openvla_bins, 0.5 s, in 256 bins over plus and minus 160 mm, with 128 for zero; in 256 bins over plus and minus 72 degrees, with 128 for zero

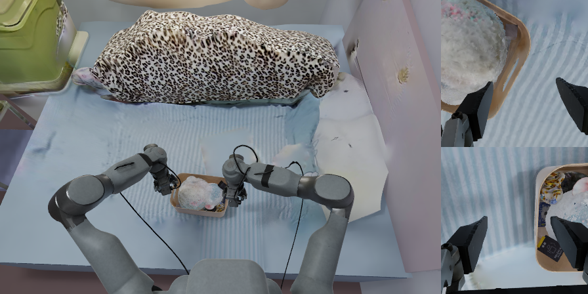R 64 244 1252, 2 50 87, -99 -10 8, 64. L -248 203 1279, 2 50 86, -93 33 -18, 61. Camera 1413, 0 -48 -88

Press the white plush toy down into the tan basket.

done
